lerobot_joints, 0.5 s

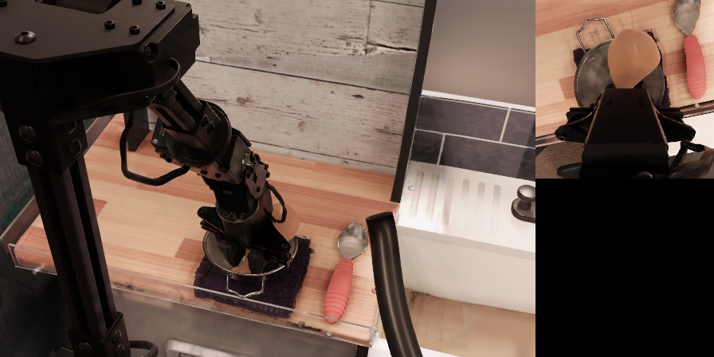R joints -3 1 55 -4 21 13, 234 -14 36, 24 -2 -97, -21 -98 -3, 18. Camera -211 -176 560, 71 23 -66, 30 -95 0
{"j1.pos": -3.1, "j2.pos": 1.0, "j3.pos": 54.8, "j4.pos": -4.2, "j5.pos": 20.8, "j6.pos": 12.7, "grip.pos": 35}

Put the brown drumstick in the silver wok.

{"j1.pos": -3.3, "j2.pos": 2.8, "j3.pos": 41.6, "j4.pos": 1.5, "j5.pos": 50.1, "j6.pos": 4.8, "grip.pos": 0}
